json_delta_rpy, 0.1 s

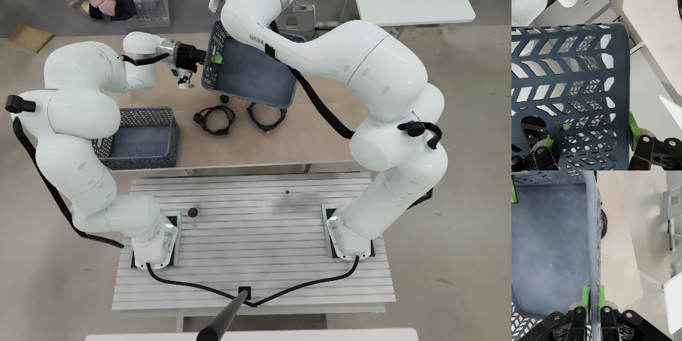R 525 -49 388, 34 -12 -93, 88 -30 36, 7. L 507 71 279, -31 -95 -1, 49 -15 -86, 73. Camera -189 -27 988, 37 0 -93, -4 -100 -2

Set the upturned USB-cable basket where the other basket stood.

{"right": {"position": {"x": -1.2, "y": 0.9, "z": 2.8}, "rotation": {"roll": -0.5, "pitch": -1.1, "yaw": 0.3}, "grip": 0.00}, "left": {"position": {"x": 0.3, "y": -0.9, "z": 2.7}, "rotation": {"roll": -0.8, "pitch": -1.3, "yaw": -0.3}, "grip": 0.39}}
